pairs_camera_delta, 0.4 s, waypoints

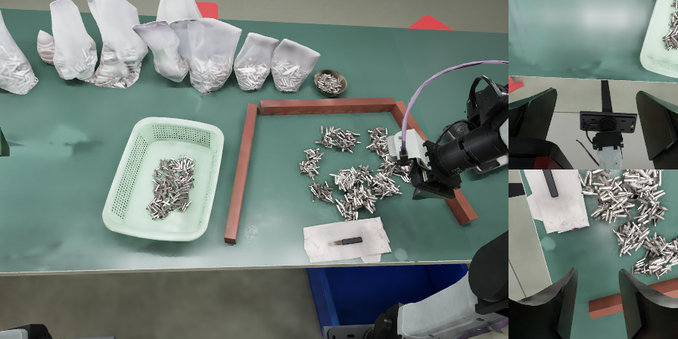R 329 32 673, -47 40 79, 5 -88 47, 45. L -401 -32 459, -12 3 99, 99 0 12, 87. Camera 736, 9 -49 -87

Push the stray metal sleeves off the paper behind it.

R: position x=-8 y=+5 z=+7 rotation rx=-1.9 ry=-2.5 rz=+0.6 grip=+1 | L: position x=+0 y=+0 z=+0
